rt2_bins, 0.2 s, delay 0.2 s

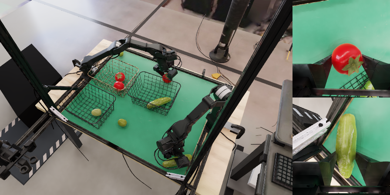R -283 -358 29, -23 -24 -94, 70 63 -34, 44. L 221 -69 34, 3 -35 -94, -32 -89 32, 65. Camera -688 -381 1093, 52 28 -81, 47 -88 0

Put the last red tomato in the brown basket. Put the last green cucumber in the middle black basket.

0 132 136 140 128 127 127 255 126 133 138 129 128 127 175
